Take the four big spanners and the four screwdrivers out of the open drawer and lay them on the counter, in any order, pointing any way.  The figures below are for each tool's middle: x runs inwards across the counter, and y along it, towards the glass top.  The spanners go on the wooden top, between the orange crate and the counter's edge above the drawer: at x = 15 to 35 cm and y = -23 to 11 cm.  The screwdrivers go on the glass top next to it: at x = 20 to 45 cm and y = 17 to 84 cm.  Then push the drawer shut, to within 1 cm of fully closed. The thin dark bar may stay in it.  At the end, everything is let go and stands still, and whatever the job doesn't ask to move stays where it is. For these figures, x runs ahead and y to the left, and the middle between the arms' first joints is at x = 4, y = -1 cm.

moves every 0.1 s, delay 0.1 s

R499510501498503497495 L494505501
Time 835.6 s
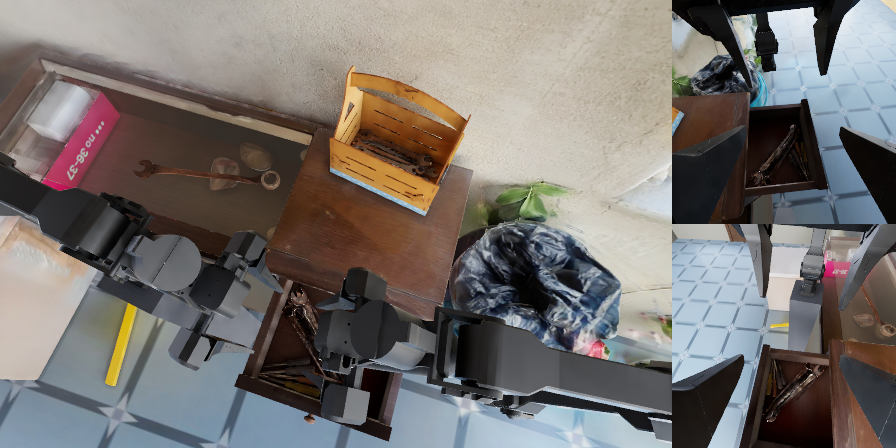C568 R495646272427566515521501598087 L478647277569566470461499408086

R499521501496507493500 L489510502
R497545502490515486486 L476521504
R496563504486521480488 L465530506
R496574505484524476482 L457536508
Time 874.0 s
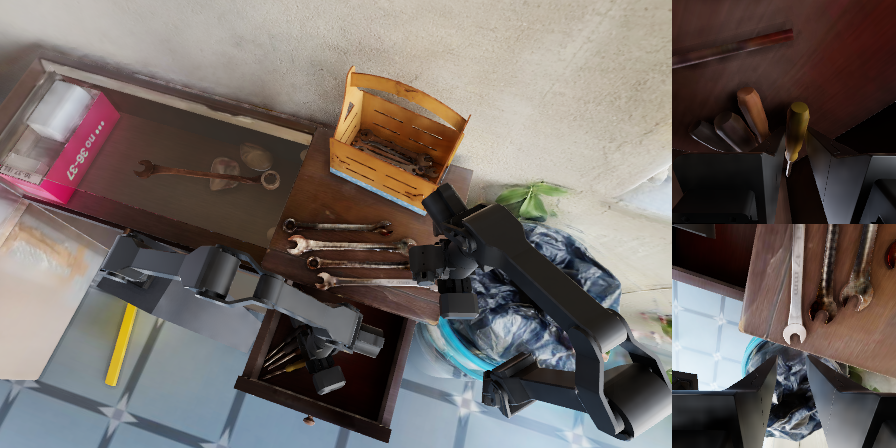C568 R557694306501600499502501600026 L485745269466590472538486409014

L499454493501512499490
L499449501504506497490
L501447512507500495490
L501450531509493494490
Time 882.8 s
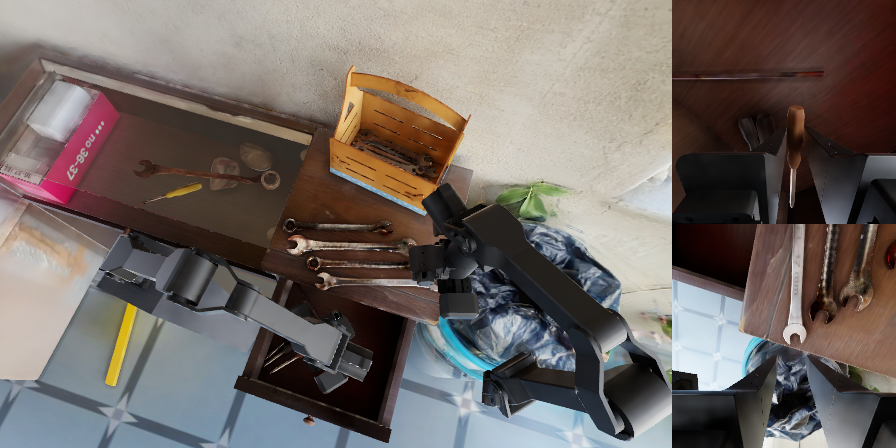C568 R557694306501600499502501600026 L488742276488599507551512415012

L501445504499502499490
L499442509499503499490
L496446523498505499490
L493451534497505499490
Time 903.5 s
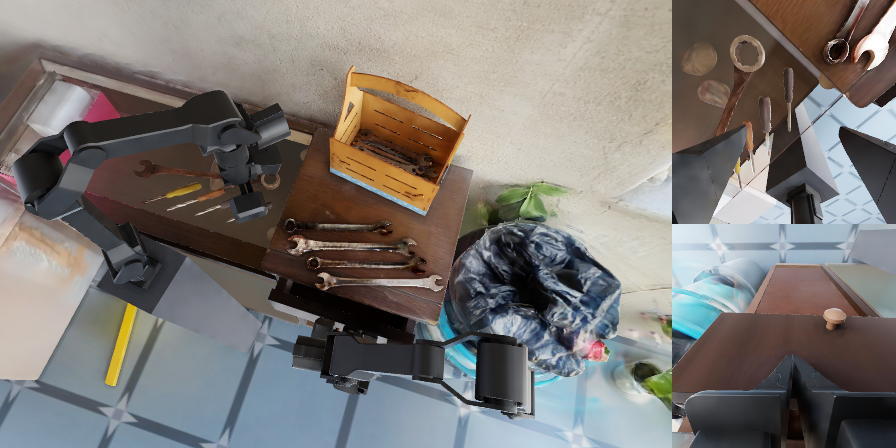C568 R517730284513593534405502530000 L454690347492600497538500408086

R507499519
R505500513
R503500509
R502500506
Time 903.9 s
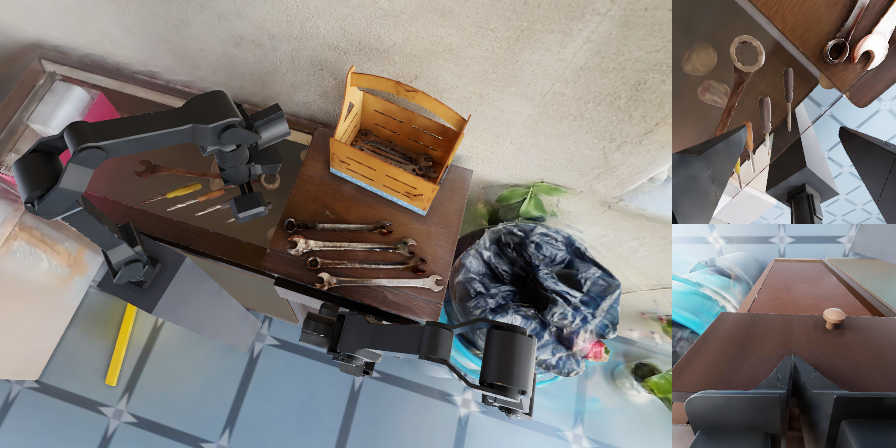C568 R519730290512593534404502529000 L454690347492600497538500408086

R501499503
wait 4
R501500501
R501500501
hold
R500499496500500500514
R499498492500500500507
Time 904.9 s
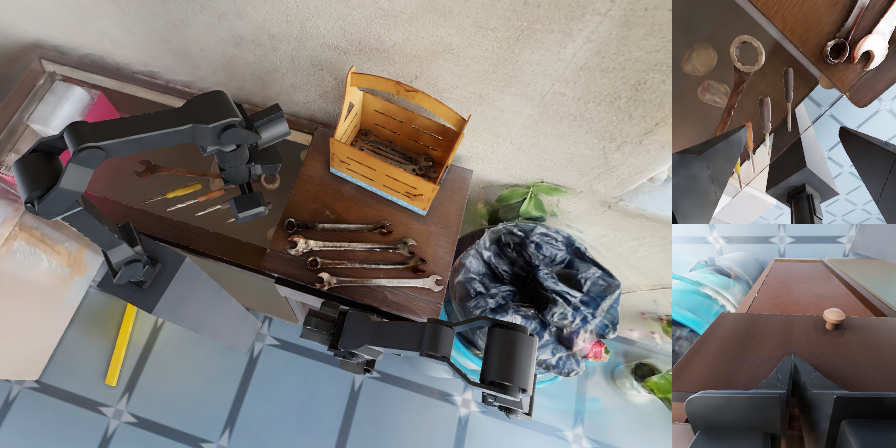C568 R519730291512593534404502529001 L454690347492600497538501408086

R499494481500500500523
R499490471500500500512
R505481466500500500540
R510474467500501500525
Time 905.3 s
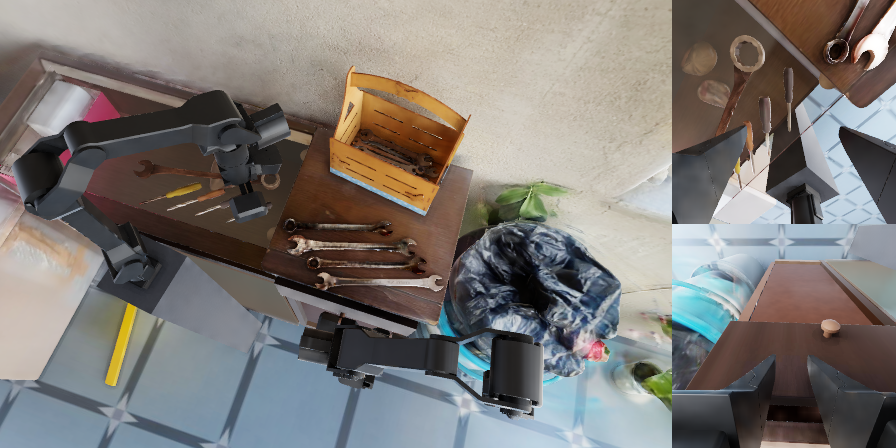C568 R519726283512593535404501529033 L454690347492600497538501408086

R514471470500500500540
R515471473500500500526
R511478480499500500521
R507486487
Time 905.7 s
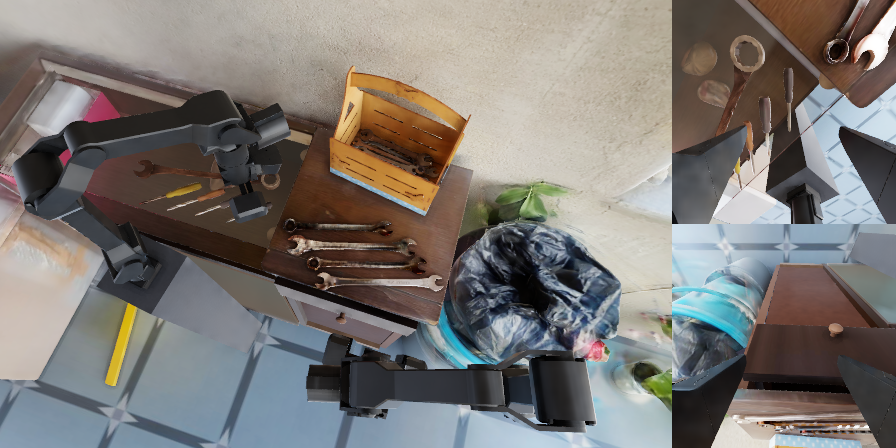C568 R524715272513593536404502529084 L454690347492600497538501408086

R503494494
R501498497
hold
hold
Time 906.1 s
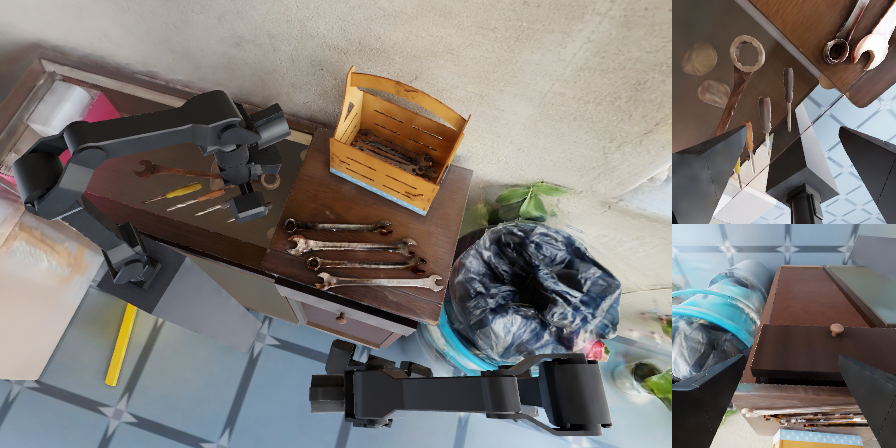C568 R525712270512593535404501529085 L454690347492600497538501408086

hold
hold
hold
hold
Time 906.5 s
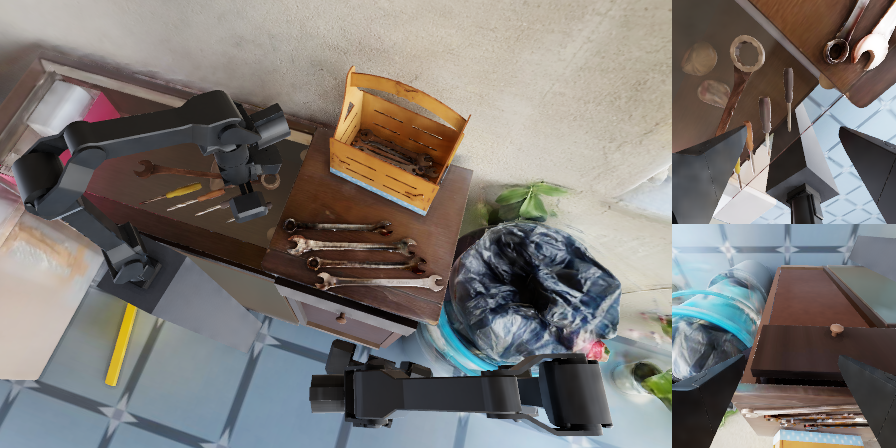C568 R525712270512593535404501529085 L454690347492600497538501408086

hold
hold
hold
hold
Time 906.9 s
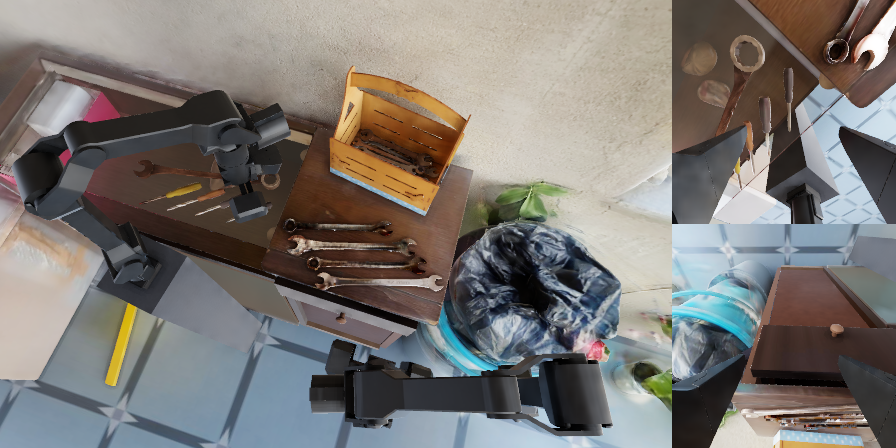C568 R525712270512593535404501529085 L454690347492600497538501408086

hold
hold
hold
hold
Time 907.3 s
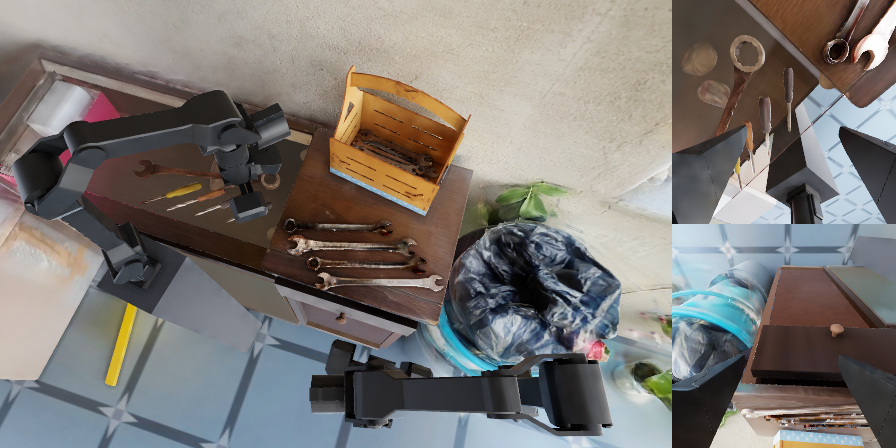C568 R525712270512593535404501529085 L454690347492600497538500408086

done
